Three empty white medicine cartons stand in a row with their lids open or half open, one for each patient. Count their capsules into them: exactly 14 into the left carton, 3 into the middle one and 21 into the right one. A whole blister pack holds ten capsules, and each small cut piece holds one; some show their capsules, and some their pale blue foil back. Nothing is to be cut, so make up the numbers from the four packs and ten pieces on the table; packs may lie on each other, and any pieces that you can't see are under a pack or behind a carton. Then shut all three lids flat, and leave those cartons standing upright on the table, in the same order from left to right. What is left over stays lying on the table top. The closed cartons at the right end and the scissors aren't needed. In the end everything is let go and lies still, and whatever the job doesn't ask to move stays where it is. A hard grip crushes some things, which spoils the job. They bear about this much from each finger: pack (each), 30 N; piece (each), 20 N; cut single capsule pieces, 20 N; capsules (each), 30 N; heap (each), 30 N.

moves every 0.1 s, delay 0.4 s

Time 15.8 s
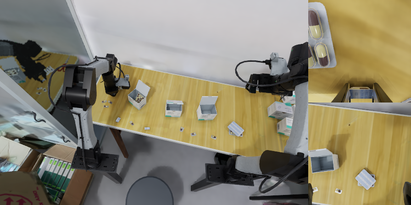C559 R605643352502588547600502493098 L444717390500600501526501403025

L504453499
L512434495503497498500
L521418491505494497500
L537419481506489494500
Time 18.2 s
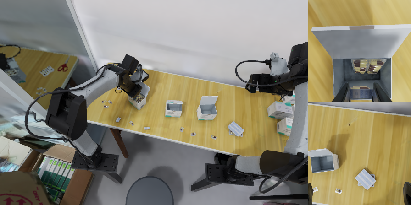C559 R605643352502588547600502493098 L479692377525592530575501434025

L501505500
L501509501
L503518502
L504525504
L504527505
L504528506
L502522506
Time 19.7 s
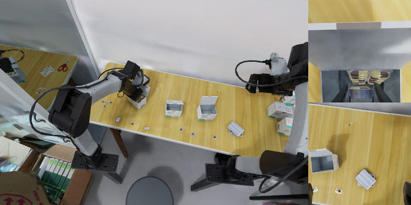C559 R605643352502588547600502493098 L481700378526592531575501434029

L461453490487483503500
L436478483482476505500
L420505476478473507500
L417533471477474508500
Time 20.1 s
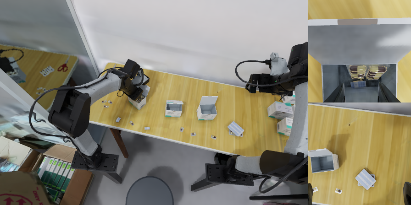C559 R605643352502588547600502493098 L480694377525593529576500435035

L421547470478476508500
L433557474480478509500
L443562481483478509500
L460556489487482509500
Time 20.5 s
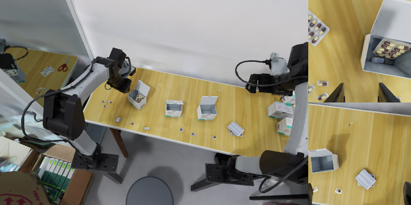C559 R605643352502588547600502493098 L459689376515596521591495458035

L472546494490485508500
L484525500495491506500
L489513502498495504500
L491508499498497503500
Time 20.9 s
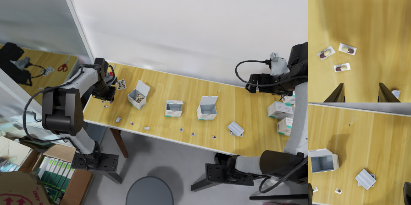C559 R605643352502588547600502493098 L441707369505600505598496481035

L492507496496497503500
L492507494495498503500
L492507494495498503500
L494506494496499502500
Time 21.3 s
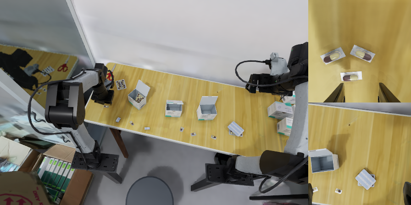C559 R605643352502588547600502493098 L439711370503600505599498487035

L496503495497499502500
L498501497
L499501497
L500501498
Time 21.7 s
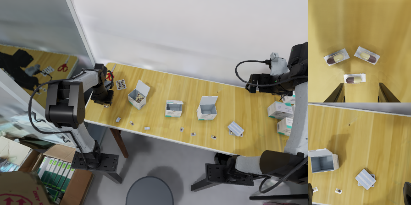C559 R605643352502588547600502493098 L437713370501600503599499488035

hold
hold
hold
hold
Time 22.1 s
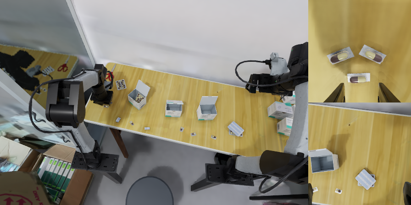C559 R605643352502588547600502493098 L437713369500600502599501489035

L499504501500499499500
L497509502500497499500
L497512502
L498514502
L500510503
L500507504
L500503505502500500495
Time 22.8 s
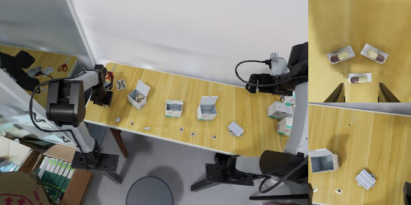C559 R605643352502588547600502493098 L436715368500600500600500491035

L500502504502500500495
L500502504502500499495
L500502504502500500495
L500502504502500500495
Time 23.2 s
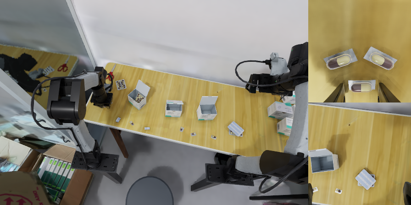C559 R605643352502588547600502493098 L436717368500600500600500491034

L500502503502500500495
L500502503501500500495
L500502502
L500502502
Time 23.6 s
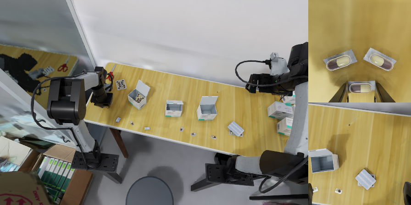C559 R605643352502588547600502493098 L436717368500600500600500491027

L500502502
L500502502
L500501502501500500495
L500502502501500500508
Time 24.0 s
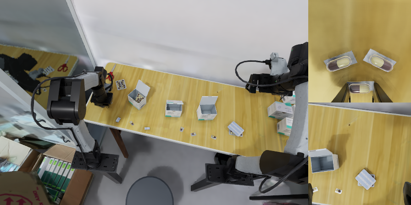C559 R605643352502588547600502493098 L436717368500600500600500491025

L500501502
L500501502
L500502502
L500496502
L500491502
L502473503502503499500
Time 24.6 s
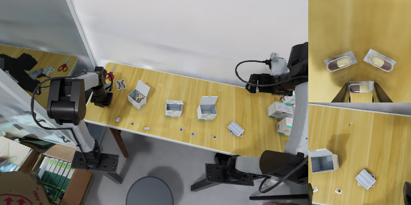C559 R605643352502588547600502493098 L436717369500600500600500491025

L504455503503505498500
L514434506507512496500
L522419505510518494500
L542427503512524492500
L559442500512529491500
L574468499512531491500
L579482503513531492500
L578487509516529492500
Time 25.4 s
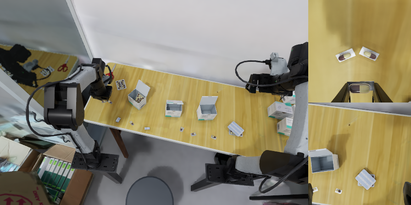C559 R605643352502588547600502493098 L440699374503599511598499481025

L575489513519527492500
L559489512517521493500
L544488512514516495500
L526488509509510496500
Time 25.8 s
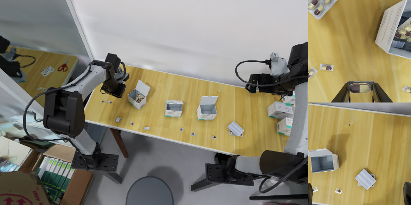C559 R605643352502588547600502493098 L463695374514597518587497451025

L513490506506506497500
L507490504504504498500
L506490503503503498500
L505491501503503499500
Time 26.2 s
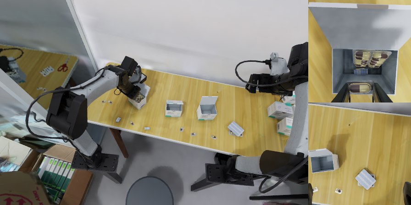C559 R605643352502588547600502493098 L478694376523594527577500436025

L505491501503503499500
L504491501503503499500
L504491501502502498500
L504491501502502498500
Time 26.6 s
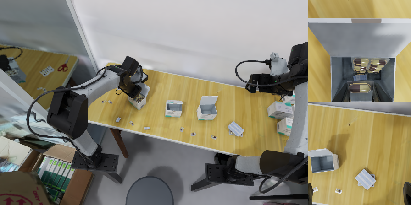C559 R605643352502588547600502493098 L479694376523593528577500436025

L503492501
L502492502
L502493501
L501495501
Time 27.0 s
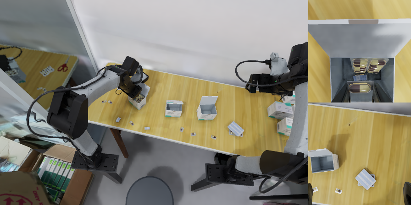C559 R605643352502588547600502493098 L479694376524593528575500434025

L500498500
hold
hold
hold
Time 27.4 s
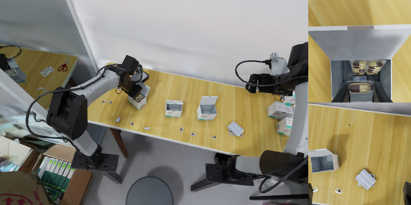C559 R605643352502588547600502493098 L480692377525592529575500433025

L500505500
L500509501
L501518502
L502527503
L501534501
L501537499497500502500
L500532499497500502500
L500525499
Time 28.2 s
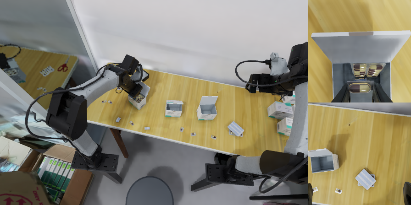C559 R605643352502588547600502493098 L480692378527591532575501433025

L499519499
L498518497497499502500
L497514495497499502514
L496510494496499502509
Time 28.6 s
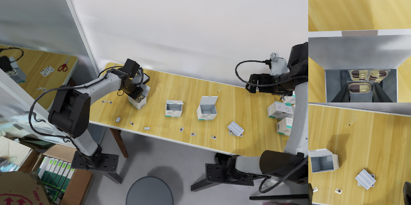C559 R605643352502588547600502493098 L481698378527591531574501433025

L494498492496500503505
L493485490496501504500
L489473486497509508505
L486464484498517511505
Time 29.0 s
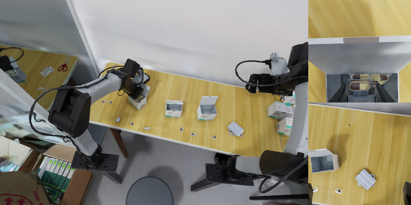C559 R605643352502588547600502493098 L481698379527591532574501433036

L476477472498530517500
L466495461496538522500
L456522448493545526500
L449539443492548526500
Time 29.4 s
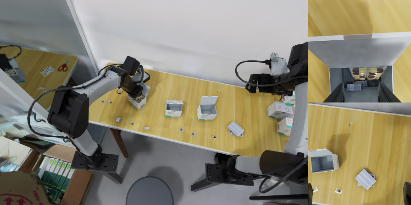C559 R605643352502588547600502493098 L481690378526592530570504428039

L447555440490550526500
L449559443490551523500
L458556454491550520500
L465553464492549517500
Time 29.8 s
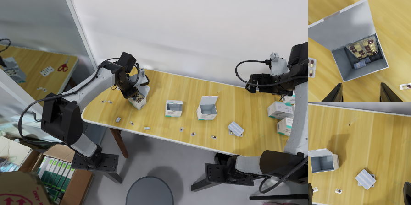C559 R605643352502588547600502493098 L472688368520596522535514408039

L477540478494541512500
L483531486495532509500
L488520492495520507500
L490516492495511505500
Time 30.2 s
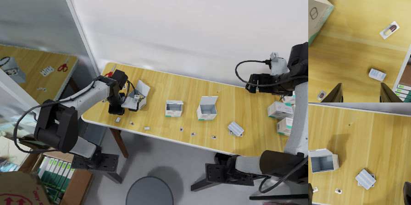C559 R605643352502588547600502493098 L459704352507600506486507401039

L490513490494505504500
L490512489494502504500
L490512488494500504500
L491512487493500504500
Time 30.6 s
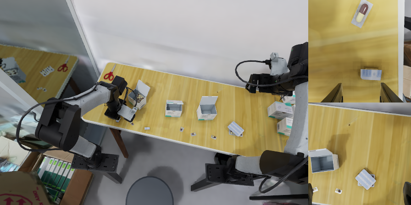C559 R605643352502588547600502493098 L457709352504600505461506408039

L492510488494499504500
L494506491496499503500
L496503494497499501500
L498501495
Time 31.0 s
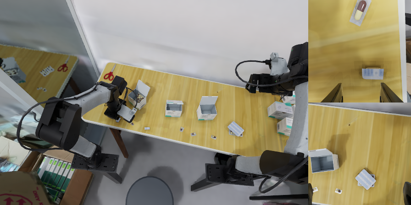C559 R605643352502588547600502493098 L457710351503600504459505409039

L499500497
L501500498
hold
hold
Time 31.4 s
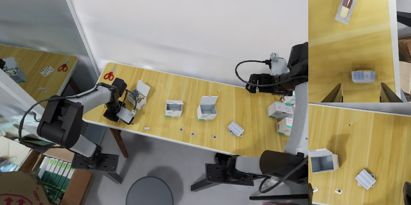C559 R605643352502588547600502493098 L455712350501600501459501409039

hold
hold
L503501500
L504502499
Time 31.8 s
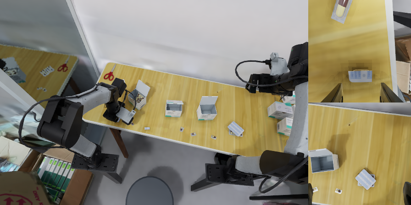C559 R605643352502588547600502493098 L455712349500600500459500409039

L504506499
L503509500
L503512500
L504512503
L505509504503499499500
L505506505503499499500
L505503505503499499500
L503502505
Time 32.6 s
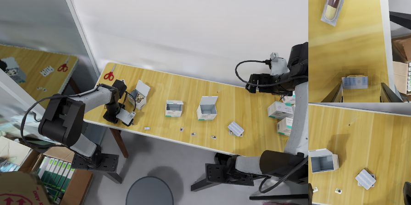C559 R605643352502588547600502493098 L454715348499600498459498409039

L503501504502499499495
L503501503502500499495
L503501503502499499495
L502501502501500499495
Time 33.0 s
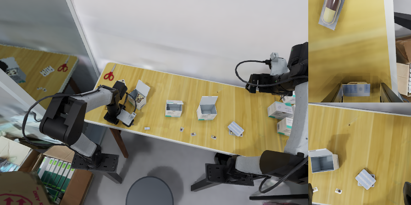C559 R605643352502588547600502493098 L455717348500600499460499408039

L502500502501500500495
L501500501501500500495
L501500501500500500495
L500500500500500500495
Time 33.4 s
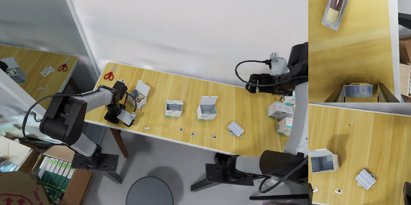C559 R605643352502588547600502493098 L455717349500600500460500408033

L499500500500500500495
hold
hold
hold
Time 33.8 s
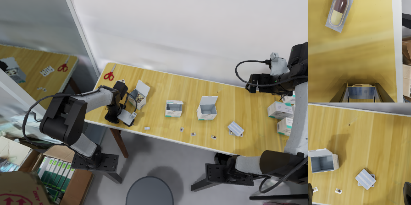C559 R605643352502588547600502493098 L456717349500600500460501408026

hold
L500500500500500500495
L500500500500500500508
hold
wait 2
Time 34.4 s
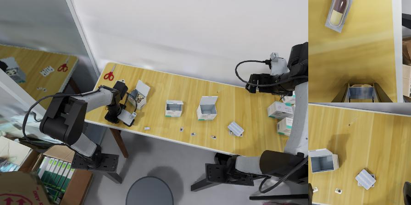C559 R605643352502588547600502493098 L456717349500600500460501408025

L500494500
L500489500500499500500
L501473501502491498500
L503458503504483496500
L507440510508469491500
L511432513508459488500
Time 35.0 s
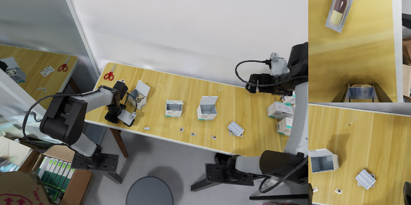C559 R605643352502588547600502493098 L455717349500600500460500408025

L518433520506452485500
L525436526503448483500
L535453538501447481500
L543468547500447479500
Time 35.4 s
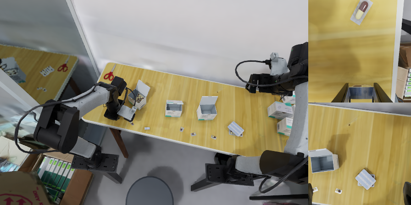C559 R605643352502588547600502493098 L457703352506599509480510402025

L546495549498449478500
L545510552500451478500
L536512544502459480500
L528508538505467483500
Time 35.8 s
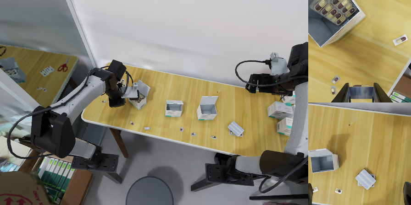C559 R605643352502588547600502493098 L466686362515597519530513406025

L519499528506479487500
L512496518506488491500
L508497512504494495500
L506498509503497497500
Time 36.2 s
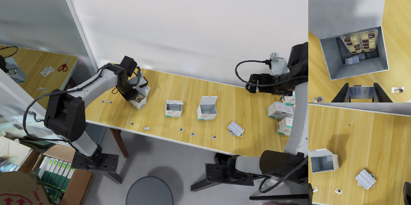C559 R605643352502588547600502493098 L476693372521595522567502426025

L505497508503498498500
L505497507503499498500
L504497506503499499500
L503498505
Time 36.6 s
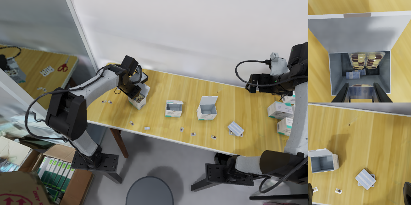C559 R605643352502588547600502493098 L478693375524593526574500433025

L502499503
L500499502
hold
hold
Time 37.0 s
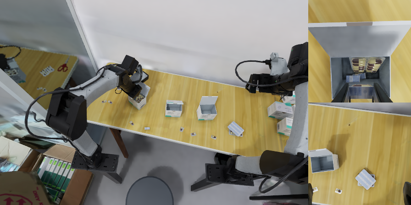C559 R605643352502588547600502493098 L480692376525592529575500433025

hold
hold
hold
hold
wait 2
